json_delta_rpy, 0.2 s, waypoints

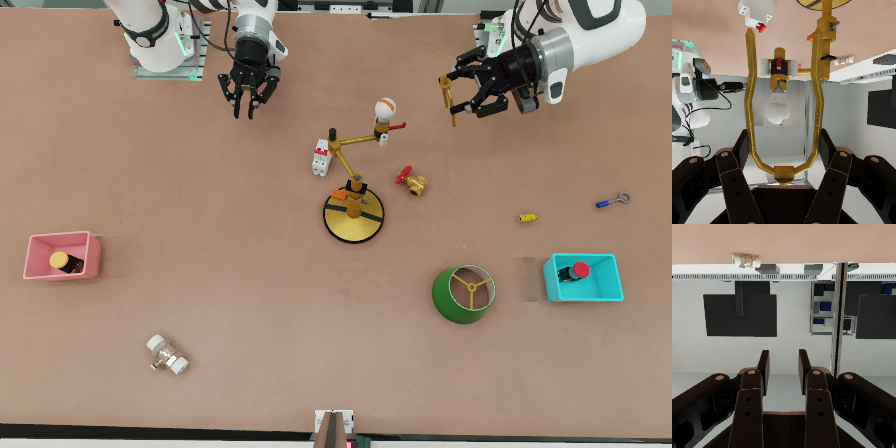R 328 -216 213, 99 -6 -12, 6 100 0, 29. L 350 222 313, 23 -92 -33, 97 25 -2, 70. Camera 889 6 1027, -34 -1 -94, -1 100 0

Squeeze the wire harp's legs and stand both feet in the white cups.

{"right": {"position": {"x": 0.2, "y": -0.1, "z": 0.0}}, "left": {"position": {"x": 4.5, "y": -48.2, "z": 16.5}, "rotation": {"roll": -16.0, "pitch": -5.4, "yaw": -0.9}, "grip": 0.34}}
